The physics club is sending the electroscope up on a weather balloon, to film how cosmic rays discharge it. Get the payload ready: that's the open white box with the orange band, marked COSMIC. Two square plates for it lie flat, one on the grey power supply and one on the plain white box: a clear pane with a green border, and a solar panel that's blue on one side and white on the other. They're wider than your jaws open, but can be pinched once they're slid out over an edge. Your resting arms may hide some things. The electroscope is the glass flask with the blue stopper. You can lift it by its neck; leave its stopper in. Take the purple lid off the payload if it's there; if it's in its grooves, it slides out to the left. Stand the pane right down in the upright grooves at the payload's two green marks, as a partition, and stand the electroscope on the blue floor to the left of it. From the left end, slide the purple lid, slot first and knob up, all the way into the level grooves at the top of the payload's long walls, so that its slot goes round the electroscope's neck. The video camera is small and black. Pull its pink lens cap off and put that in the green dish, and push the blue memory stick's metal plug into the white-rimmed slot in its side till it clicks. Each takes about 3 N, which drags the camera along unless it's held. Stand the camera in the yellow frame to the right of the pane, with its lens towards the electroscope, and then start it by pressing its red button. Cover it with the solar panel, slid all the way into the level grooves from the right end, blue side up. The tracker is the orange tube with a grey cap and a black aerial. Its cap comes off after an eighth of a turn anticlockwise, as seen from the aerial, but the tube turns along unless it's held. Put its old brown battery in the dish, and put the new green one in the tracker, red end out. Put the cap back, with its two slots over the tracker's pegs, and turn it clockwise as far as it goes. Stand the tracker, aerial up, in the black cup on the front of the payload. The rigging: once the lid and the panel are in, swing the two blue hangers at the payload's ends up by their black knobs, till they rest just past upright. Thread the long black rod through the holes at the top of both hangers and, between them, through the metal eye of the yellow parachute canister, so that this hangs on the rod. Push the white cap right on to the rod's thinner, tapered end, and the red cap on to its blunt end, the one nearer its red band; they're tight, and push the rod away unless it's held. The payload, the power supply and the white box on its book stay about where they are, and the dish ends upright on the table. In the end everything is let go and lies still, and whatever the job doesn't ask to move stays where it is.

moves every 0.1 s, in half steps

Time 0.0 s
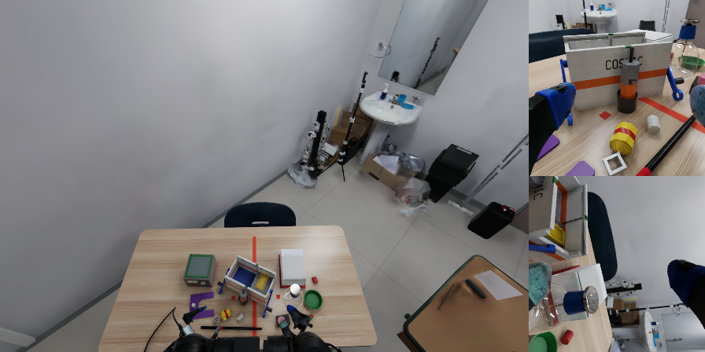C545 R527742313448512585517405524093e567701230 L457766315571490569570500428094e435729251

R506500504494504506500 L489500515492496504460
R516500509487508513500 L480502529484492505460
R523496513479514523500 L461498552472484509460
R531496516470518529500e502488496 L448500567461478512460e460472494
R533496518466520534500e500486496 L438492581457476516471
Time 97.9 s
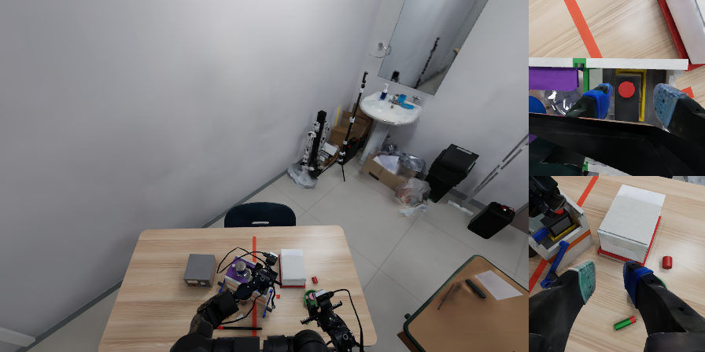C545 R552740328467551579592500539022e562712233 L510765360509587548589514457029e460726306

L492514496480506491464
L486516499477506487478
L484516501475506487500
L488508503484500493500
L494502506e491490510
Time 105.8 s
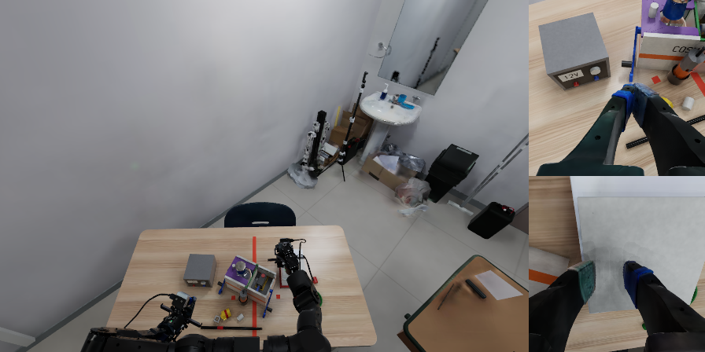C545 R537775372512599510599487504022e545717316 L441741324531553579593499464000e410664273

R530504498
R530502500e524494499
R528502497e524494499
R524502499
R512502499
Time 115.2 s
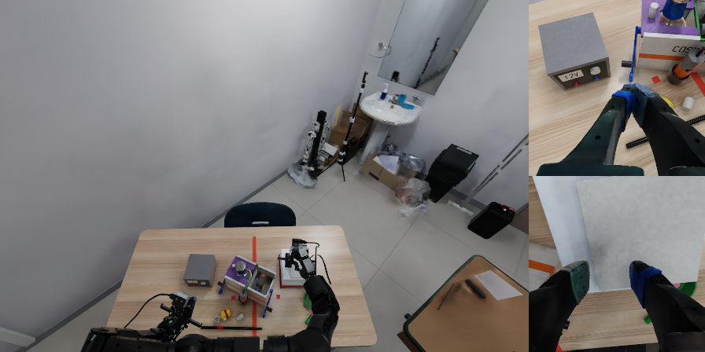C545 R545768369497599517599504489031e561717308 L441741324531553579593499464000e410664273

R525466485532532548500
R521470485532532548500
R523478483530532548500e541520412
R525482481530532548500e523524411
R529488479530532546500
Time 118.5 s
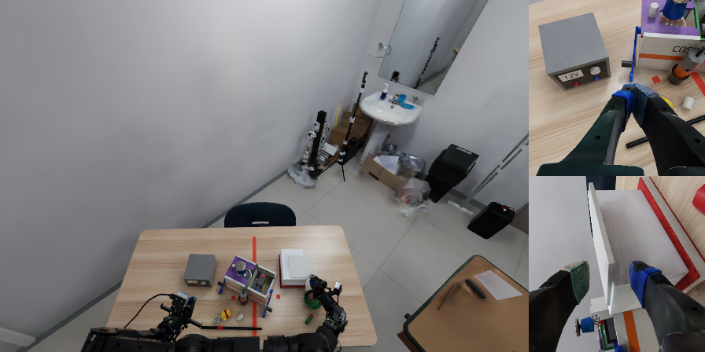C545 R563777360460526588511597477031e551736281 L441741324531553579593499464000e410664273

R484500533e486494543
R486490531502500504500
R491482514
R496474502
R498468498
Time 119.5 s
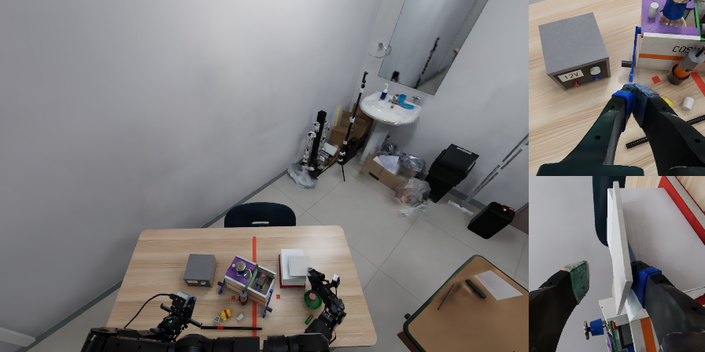C545 R561770365459526588511597476032e545736285 L441741324531553579593499464000e410664273

hold
hold
R500500500500498500468
R500500500500498500468
R500500500500500500482
hold
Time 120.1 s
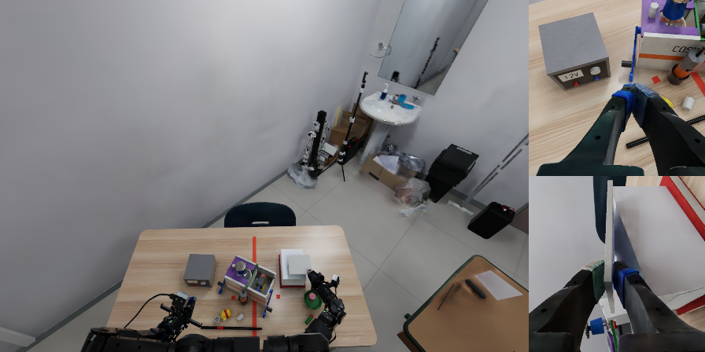C545 R560770365459526587511597477005e545736285 L441741324531553579593499464000e410664273

hold
hold
R500480498
R500460498
R496436494489510485496
R493428488475518475496
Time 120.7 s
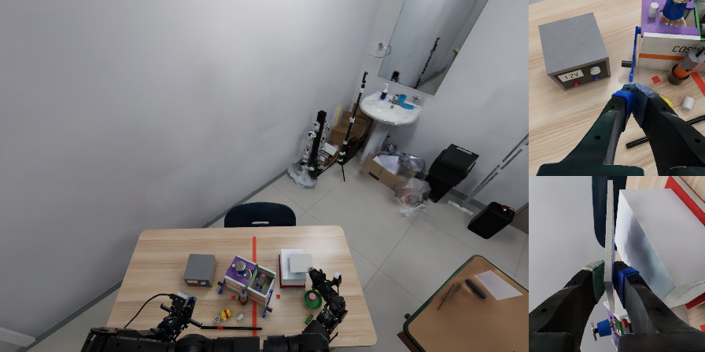C545 R561763363465535587514594468005e541737282 L441741324531553579593499464000e410664273

R489420483474522461496
R487420481476522453496
R483440479489512449496e499502446
R481458481501502446496e515502437
R481486475505494438496
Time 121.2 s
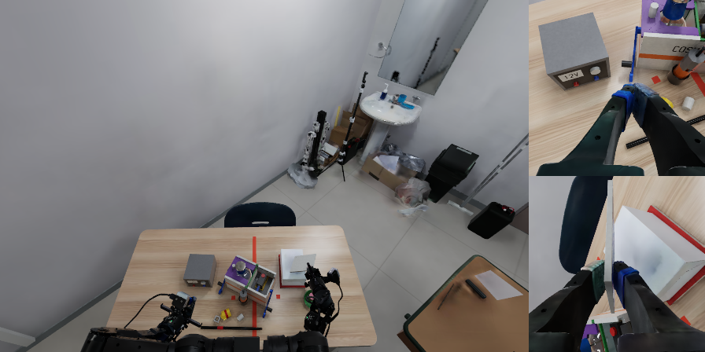C545 R558749359496554584546576453005e536738270 L441741324531553579593499464000e410664273

R479492477513486437496
R477498477515484439496e522488425
R479498475515484439496e538482426
R479498475513482435496
R479498477515482437496
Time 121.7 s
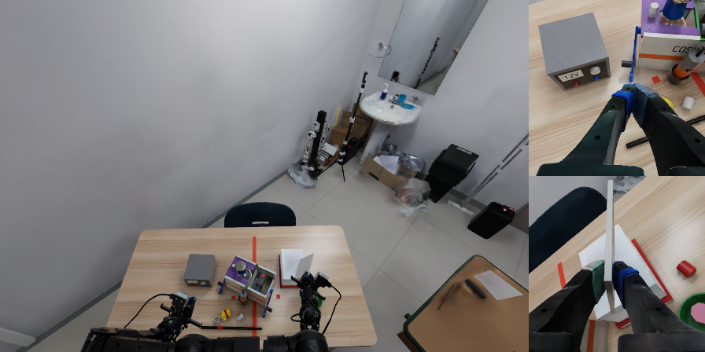C545 R554748353514539591586542469005e541735254 L441741324531553579593499464000e410664273

R477500477515482439496e538476454
R479502475513484439496e546476460
R479506475511484436496
R479504477513484439496
R479506475513484439496
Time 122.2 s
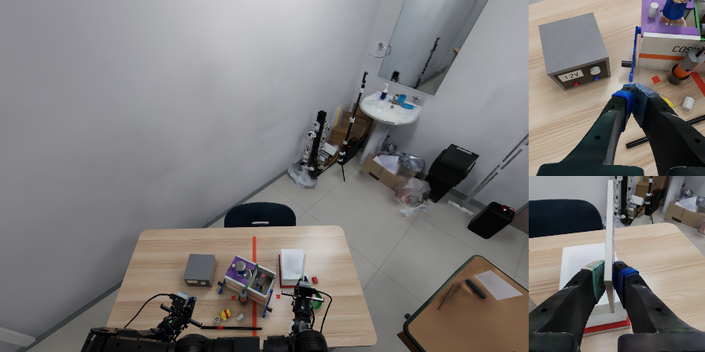C545 R550746348517516597598491485005e548730246 L441741324531553579593499464000e410664273

R481506475513486437496
R481506475513486437496
R481504475513484439496
R481504475513484439496
R481504475513484437496
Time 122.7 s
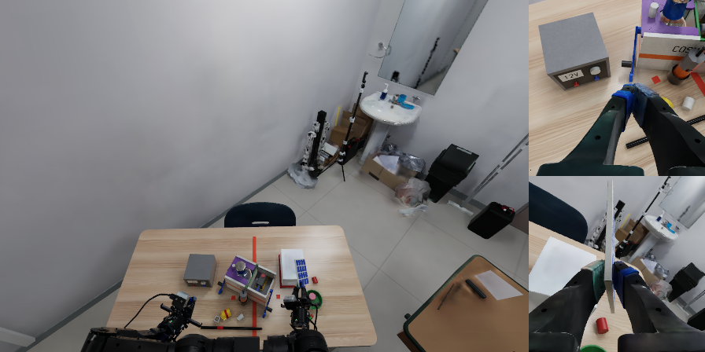C545 R545746342508496600580440491005e551727243 L441741324531553579593499464000e410664273

R479504477515486437496
R481504475515486437496e479498489
R481504475513484439496e473500487
R489508475513488441496
R485516477513480443496
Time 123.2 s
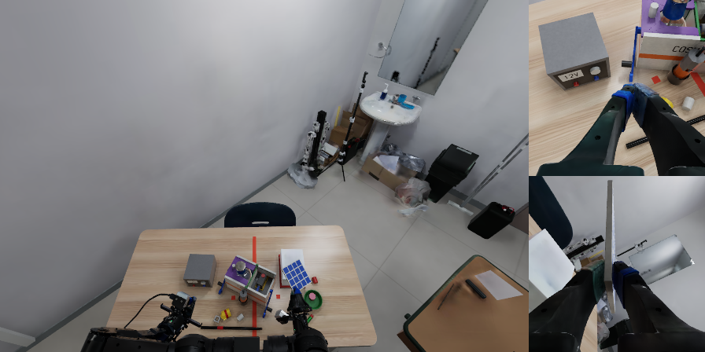C545 R539747337487483598537408489005e550727242 L441741324531553579593499464000e410664273

R485528477509472446496
R487552479500462454496e515506515
R487568479496454460496e517510525
R493578484492454468496
R493580486489450471496
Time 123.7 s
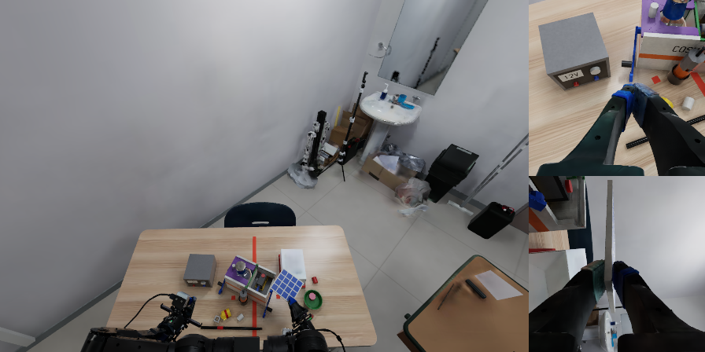C545 R535762331447497585504400498005e556728247 L441741324531553579593499464000e410664273

R497564490491462478496
R494548492493472484496e502514534
R496522498498488494496
R502506504
hold
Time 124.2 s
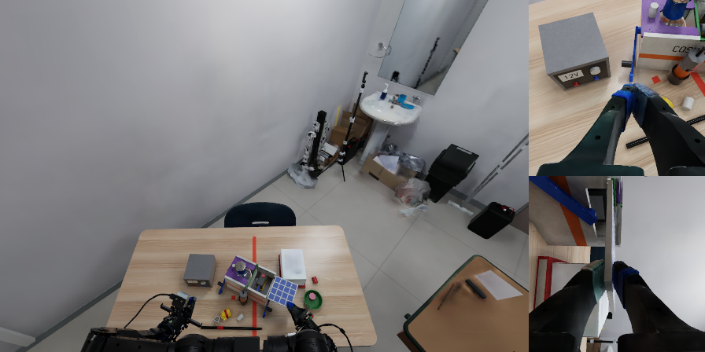C545 R533771329433506574494400503005e559730253 L441741324531553579593499464000e410664273

hold
hold
R500496502
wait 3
R498496500500502498496
R498494500500506498496
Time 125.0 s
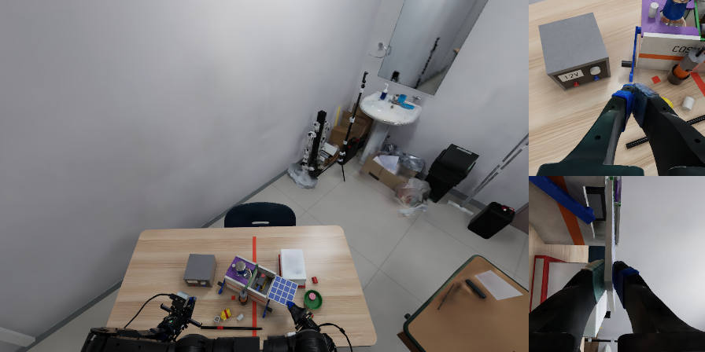C545 R533770330434505575494400501005e558730253 L441741324531553579593499464000e410664273

R498494500
R498500496
hold
hold
hold
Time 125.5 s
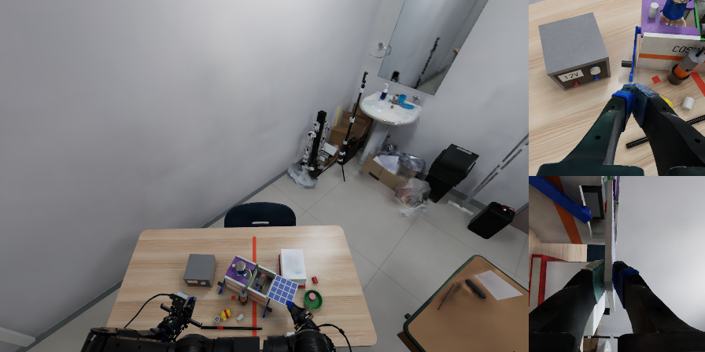C545 R533769330435505576494400502004e558730252 L441741324531553579593499464000e410664273

R500504498
R500508496498500498496
R500506496
R500504498
hold
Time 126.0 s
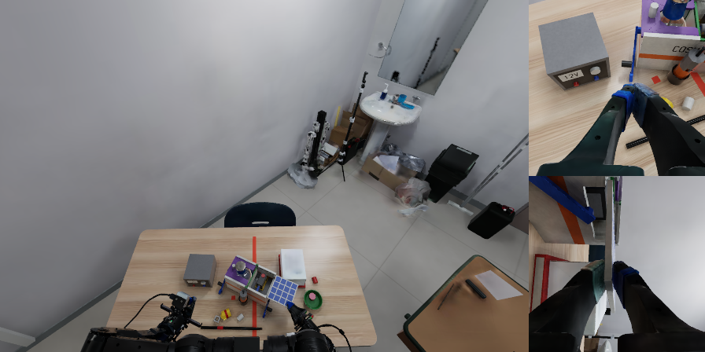C545 R533770329435506576493400502004e558730252 L441741324531553579593499464000e410664273

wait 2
R496502502
R490500503502502500496
R490500503
R488500505
R486498505e478510503
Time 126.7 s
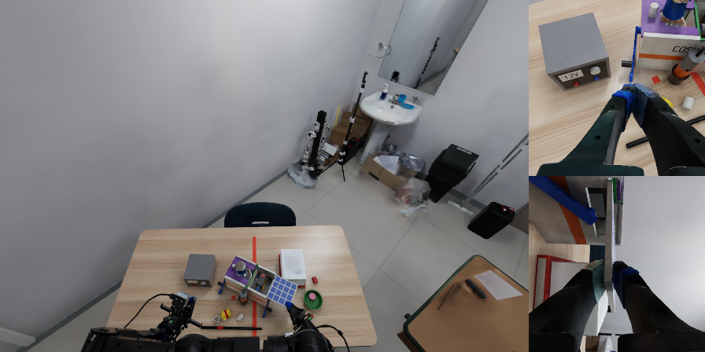C545 R532771330437507577493400503004e556730252 L441741324531553579593499464000e410664273

R486496509e474510503
R481494511502498504496
R500500500500500500496
R500500500
hold
R496500500
R498496496500496502496
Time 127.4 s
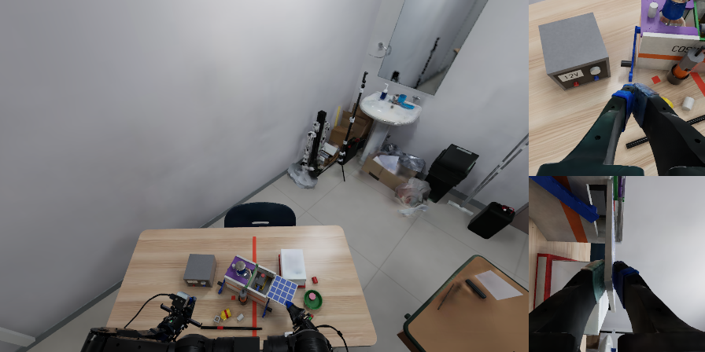C545 R532771330438507578493400503005e554731252 L441741324531553579593499464000e410664273

R502490492502494504496
R502492494502494502496
R502496498
hold
R494500502e482506499
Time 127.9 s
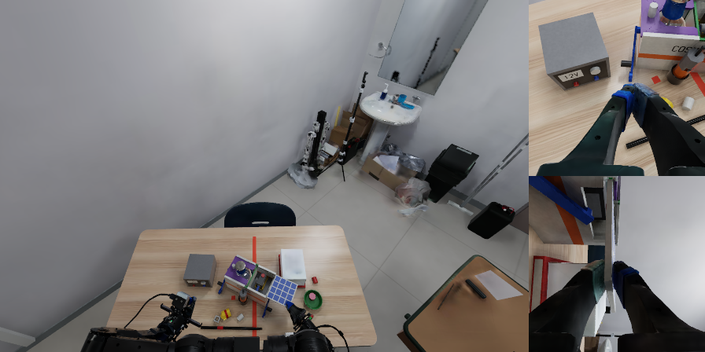C545 R532770329436505576494400502004e554731252 L441741324531553579593499464000e410664273

R488500505e476508501
R490498507
R487494511
R483494513
R500500500500500500496
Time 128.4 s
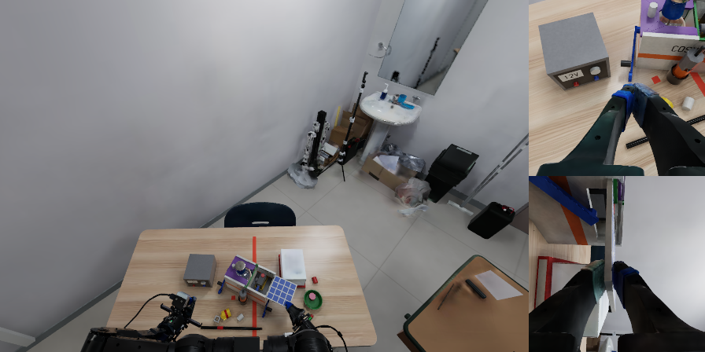C545 R532771330437507577493400503005e551732251 L441741324531553579593499464000e410664273

R500500500
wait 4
R502494500
R506490500502500502496
R504490500
R502494500
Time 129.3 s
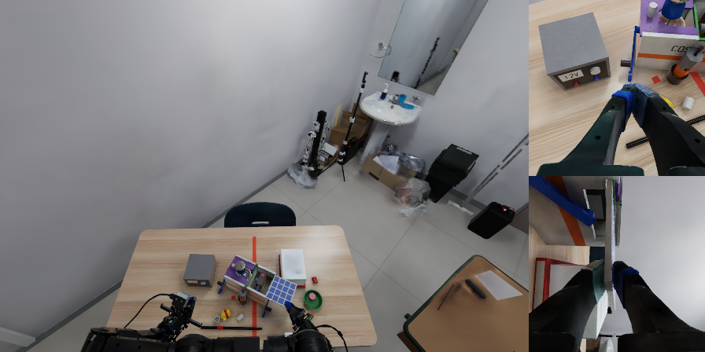C545 R532770330436506577494400503004e552732252 L441741324531553579593499464000e410664273

R500496502
R494498504
R490498505
R492498508
R488498507
R486498507
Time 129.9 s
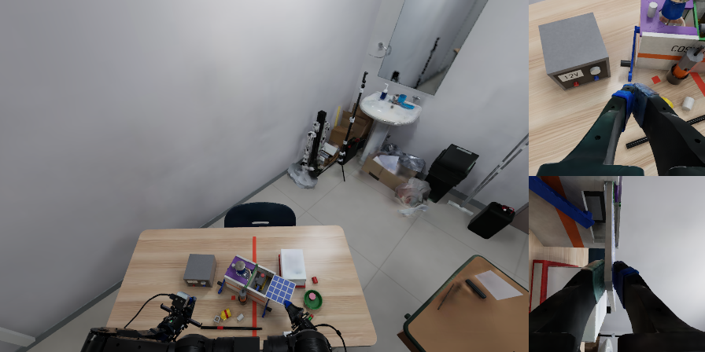C545 R530770330436506577494400502004e551732252 L441741324531553579593499464000e410664273

R488498507
R488498507
R486500507500502502496
R488500507
R494500506
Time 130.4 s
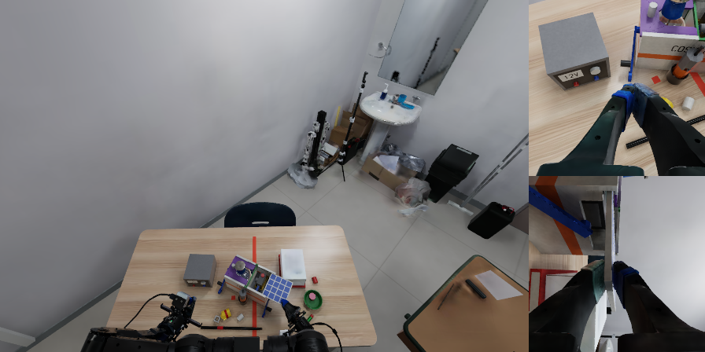C545 R527770332437506577494400502004e549733252 L441741324531553579593499464000e410664273

hold
hold
hold
R488502505502502504496
R477502511
R469502514502500504496
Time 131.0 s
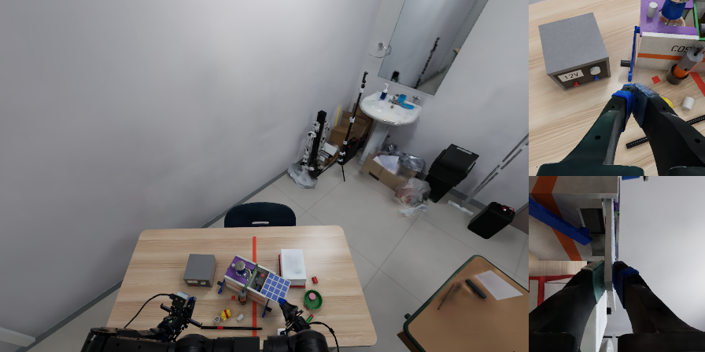C545 R524770333437504577496400502004e547734253 L441741324531553579593499464000e410664273

R471502517502500504496
R471502517
R471502515502502504496e507502510
R484500509e514500507
R494500502
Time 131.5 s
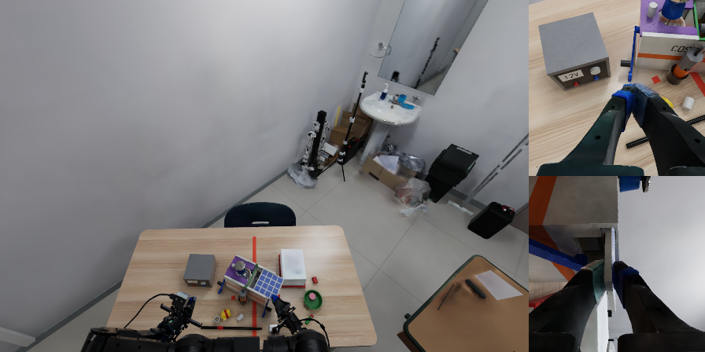C545 R517771336437501578499400501004e546735256 L441741324531553579593499464000e410664273

hold
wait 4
R502500500500500498514
R502500500500500498512
R502500500500500500508
hold
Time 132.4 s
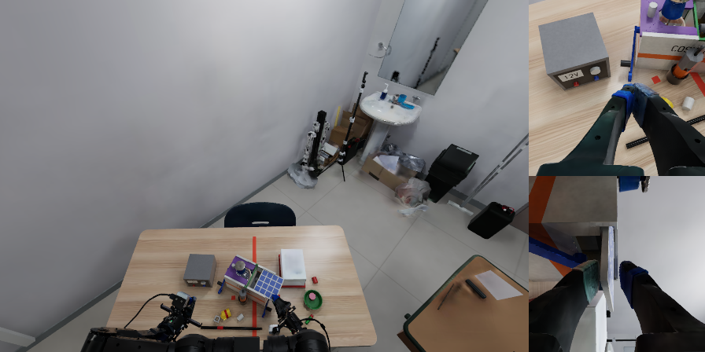C545 R517771336437501578499400500016e547734256 L441741324531553579593499464000e410664273

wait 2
R513500483
R526500467
R530502458
R532502458
R519500475
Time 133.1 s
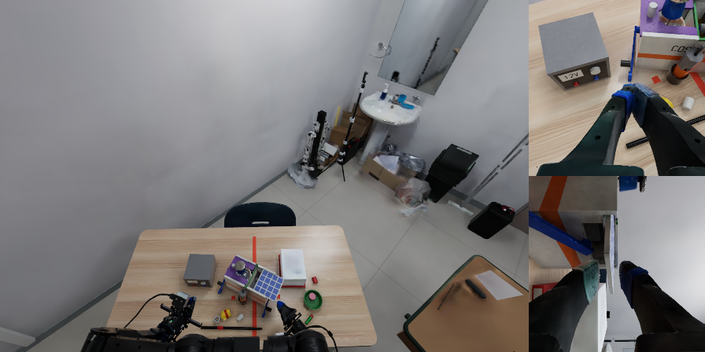C545 R524771329436502577497400500016e549733252 L441741324531553579593499464000e410664273

R508500492
hold
hold
hold
hold
R509500516500500500484
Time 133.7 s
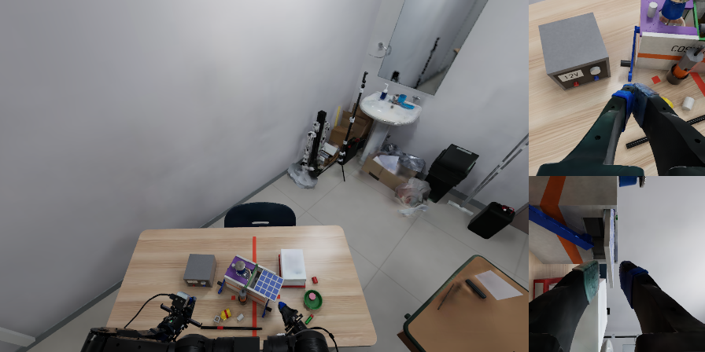C545 R524771329437501577498400500010e548733252 L441741324531553579593499464000e410664273

R520500533500500500484
R529500554
R531500562
R513500551
R496502538
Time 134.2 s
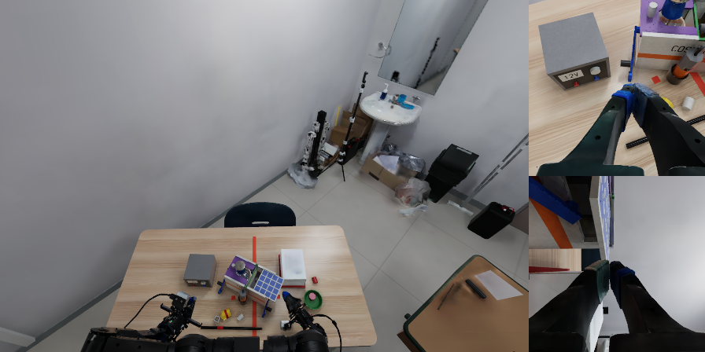C545 R529770341437501578498400499000e550735260 L441741324531553579593499464000e410664273

R495504520
R496504508
R500506500
hold
hold
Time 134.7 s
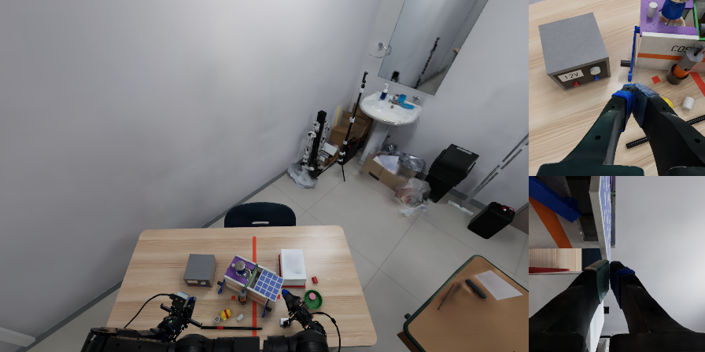C545 R529770342437501578498400500000e550736262 L441741324531553579593499464000e410664273

hold
R488502507
R475502513
R467500514
R467500514
R469498516
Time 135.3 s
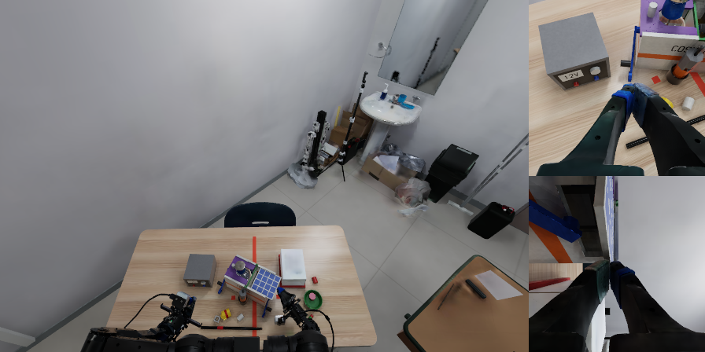C545 R523771345437502578498400501000e547736263 L441741324531553579593499464000e410664273

R469498514500500502500e503500510
R482498509e512498507
R492500500
R504500502
R506500502
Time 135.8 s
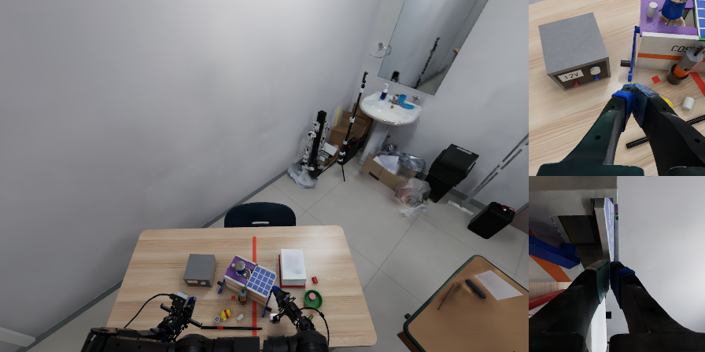C545 R518771346437501577499400501000e548737264 L441741324531553579593499464000e410664273

R506498502
R504500500
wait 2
R498500502
R492500504
R490500505
